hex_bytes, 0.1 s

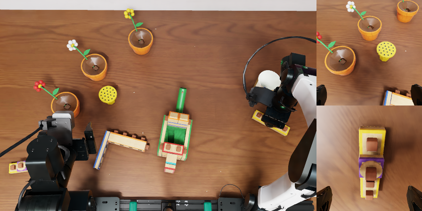R 377 827 265, 11 99 -8, 49 1 87, 75. L -222 674 184, -2 56 83, 100 0 2, 82. Camera 901, 0 94 34, 100 0 0

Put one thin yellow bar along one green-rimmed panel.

7F78058497F880580F2A180080080080080080013D
